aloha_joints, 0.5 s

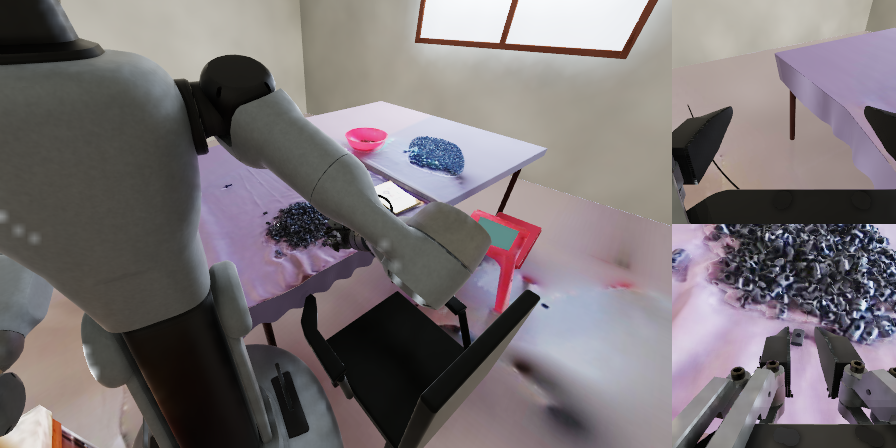R joints -128 66 63 104 16 15 -31, 197 -432 46, 79 19 -58, 36 -91 19, 21. L joints 77 -80 -31 -116 -6 23 6, 537 216 194, 96 -14 -25, -15 -99 -1, 98. Camera -465 -146 670, 71 -34 -61, -44 -90 0
[1.336, -1.404, -0.541, -2.023, -0.100, 0.396, 0.113, 1.00, -2.230, 1.157, 1.094, 1.816, 0.273, 0.267, -0.537, 0.21]

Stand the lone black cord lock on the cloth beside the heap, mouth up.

[1.336, -1.404, -0.541, -2.023, -0.100, 0.396, 0.113, 1.00, -2.202, 1.204, 1.075, 1.797, 0.407, 0.172, -0.540, 0.21]
